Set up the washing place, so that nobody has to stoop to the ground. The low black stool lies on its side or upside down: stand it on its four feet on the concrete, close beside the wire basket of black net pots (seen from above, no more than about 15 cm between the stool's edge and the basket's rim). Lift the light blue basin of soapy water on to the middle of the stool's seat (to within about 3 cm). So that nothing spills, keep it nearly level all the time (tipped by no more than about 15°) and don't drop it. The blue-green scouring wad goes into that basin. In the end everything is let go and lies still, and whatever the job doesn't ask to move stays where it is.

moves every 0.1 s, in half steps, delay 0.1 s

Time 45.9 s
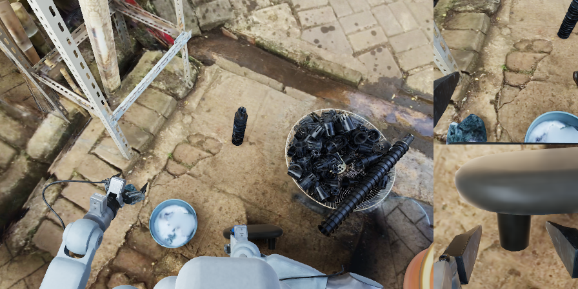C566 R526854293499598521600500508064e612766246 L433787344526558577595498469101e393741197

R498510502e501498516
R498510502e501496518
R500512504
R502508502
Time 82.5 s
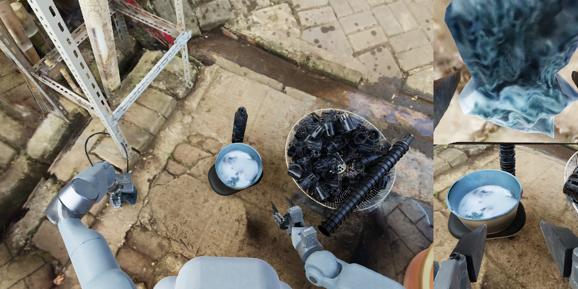C566 R561806330471551581594499534054e646716229 L397879349499600500513500401100e406726302

L504500500
L504500500
L504500500
L504500500
L504500500
L504500500
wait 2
L502500500500500502494
L502500500500500502494
L502498502500500500488
L496498504500500500488
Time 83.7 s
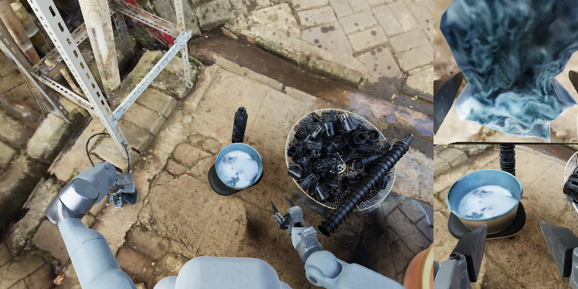C566 R561806330471551581594499534054e646716229 L397879348499600499514499401094e406726302

L496498504500500500488
L498498504502500500488
L500500500502500500488
L498500500500500500488
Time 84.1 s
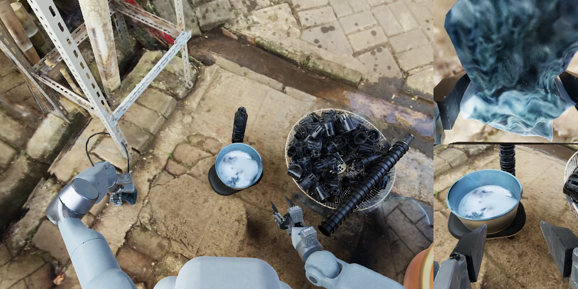C566 R561806330471551581594499534054e646716229 L397879348499600500514500401078e406726302

L496498502500500500488
L496498504500500502488
L498500502500500502494
L500500502500500500494
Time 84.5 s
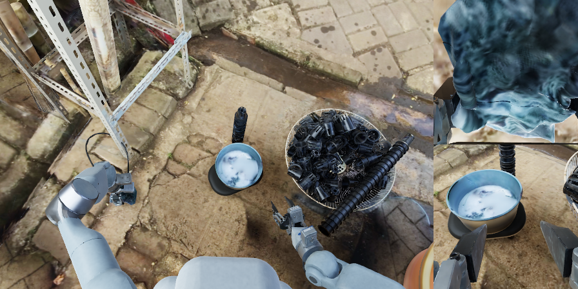C566 R561806330471551581594499534054e646716229 L397879348499600499514499401074e406726302

L498482502500500500494
L498468502500500500504
L496436504
L498412502
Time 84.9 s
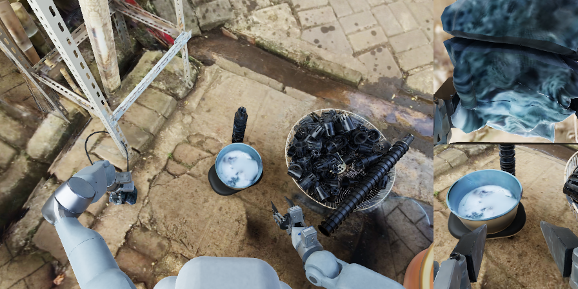C566 R561806330471551581594499534054e646716229 L397874348499600499514499401074e404721302

L502424504
L508448500
L504476496e481482487
L496490498e487496489
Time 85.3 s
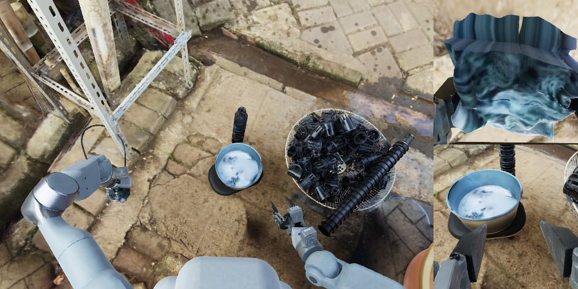C566 R561806330471551581594499534054e646716229 L398862349499600499514499401073e398710301

hold
L500502498500500500504
L496500500500500502504
hold
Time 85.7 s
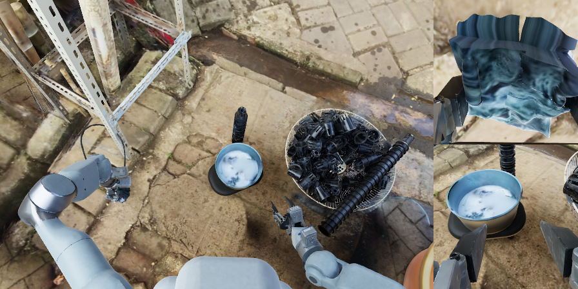C566 R561806330471551581594499534054e646716229 L398861349499600499514499401068e397710300

L496500502502500500504
L498500502
hold
L498500500500500502504
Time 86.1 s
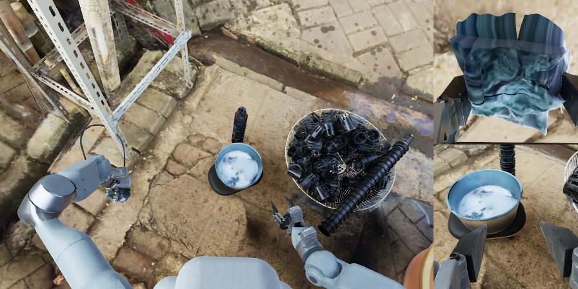C566 R561806330471551581594499534054e646716229 L397861349499600500514500401065e397710300

hold
hold
L498498502500502500504
hold
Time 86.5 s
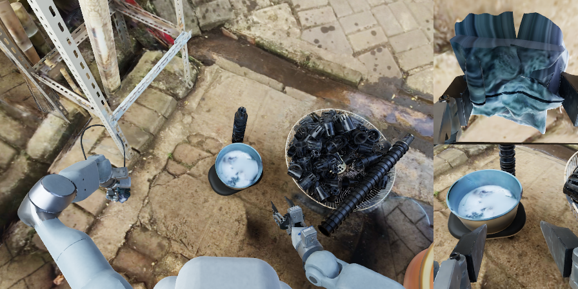C566 R561806330471551581594499534054e646716229 L397861348499600499514500401064e397710300

hold
hold
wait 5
L500480500
L500458500
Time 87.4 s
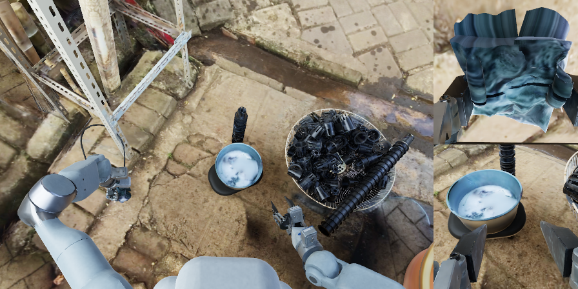C566 R561806330471551581594499534054e646716229 L397860349499600499513499401063e396708299

L516430505502494498500
L532416506502492498500
L567420513504486494500
L593432516506480492500e479472477
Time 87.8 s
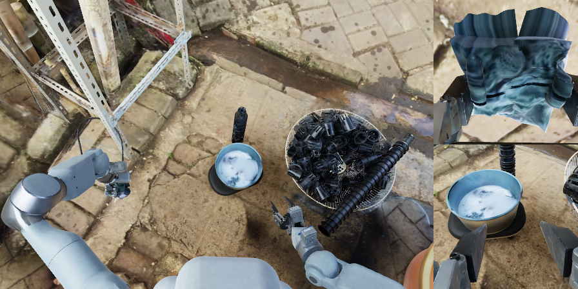C566 R561806330471551581594499534054e646716229 L401847350499600500518501402063e392700296

L593450514506482492500e483488481
L583460516506484494500
L571464515504484494500
L573468515504484494500
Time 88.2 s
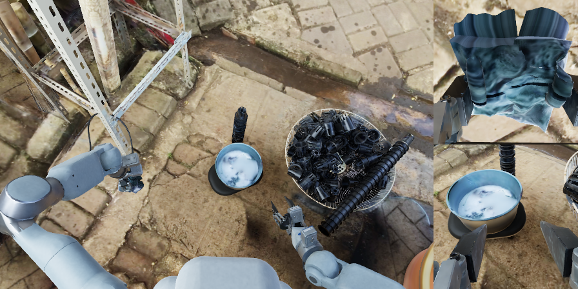C566 R561806330471551581594499534054e646716229 L416837353502600504531503405063e390696294

L573472517506484494500
L575474512506486494500
L575478512504484496500
L579484510504484496500e519498521
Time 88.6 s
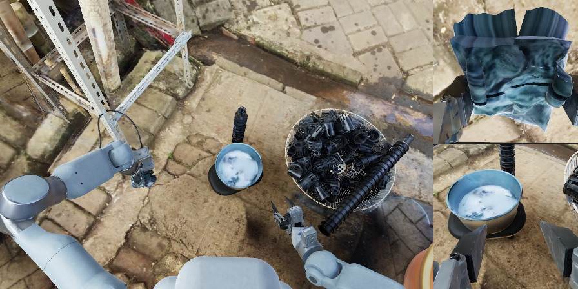C566 R561806330471551581594499534054e646716229 L430831356505600508543505410063e390695294

L581486512504484494500e521496523
L544492504502492496500
L542492508502492498500
L557492511504484496500e521498521
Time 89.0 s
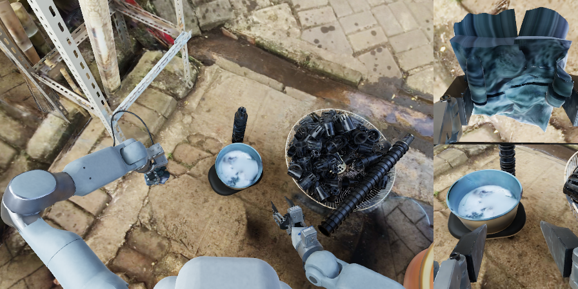C566 R561806330471551581594499534054e646716229 L442829358507599511551506414063e393695298

L581488512504484494500e527498527
L544492506502492498500
L544494506502490498500
L557494509504484496500e525498523
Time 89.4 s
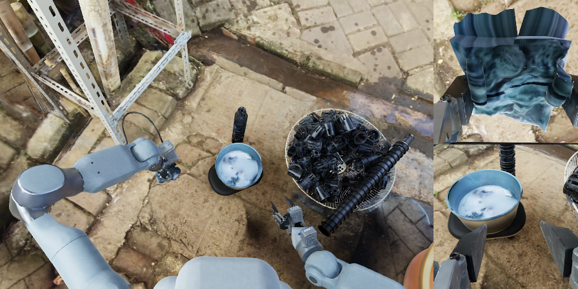C566 R561806330471551581594499534054e646716229 L453827361508599514560506420063e397695302

L579488510504486494500e533498528
L544492506502492498500
L544492508502490498500
L558494507504484496500e533496524
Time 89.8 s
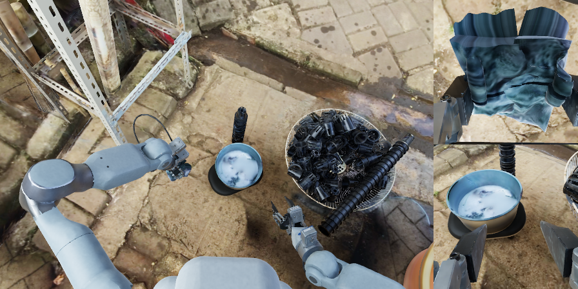C566 R561806330471551581594499534054e646716229 L464825363509598517567506426063e402695306

L579488512504484494500e546490532
L542492506502492498500
L541494510504490498500
L555492513504484498500e541492526
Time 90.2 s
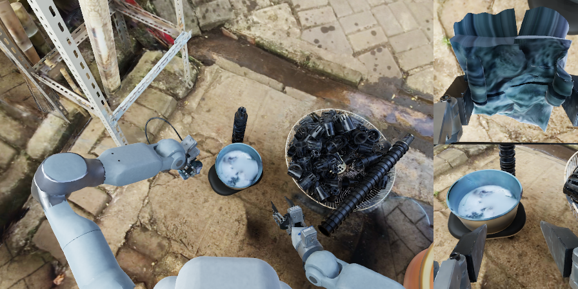C566 R561806330471551581594499534054e646716229 L475824365510597520574506433063e409694310

L581490512504484494500e558488533
L543492510504492498500
L535500510504490498500
L553502514504484498500e547500522
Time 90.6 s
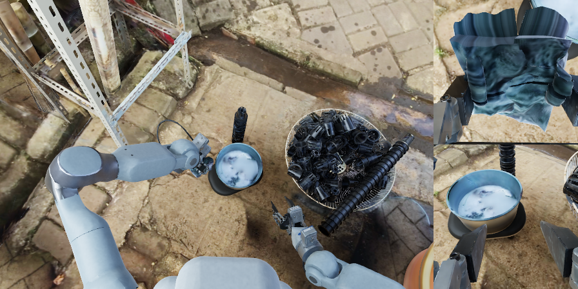C566 R561806330471551581594499534054e646716229 L487822367511597524580506441063e417693315

L579500510504484496500e561504527
L573502515504484496500
L567508517504482494500
L571512513504482494500
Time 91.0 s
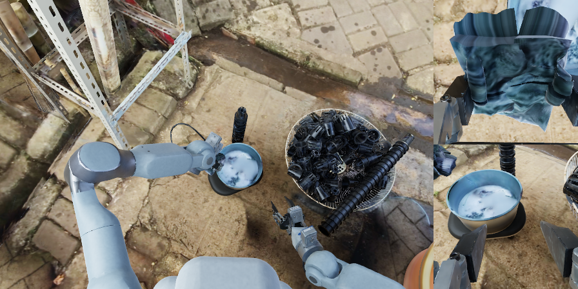C566 R561806330471551581594499534054e646716229 L500823370510595528587505451063e427696319

L571516513504482496500
L573518513504482496500
L567518513502484496500
L561528511502484496500e540566500
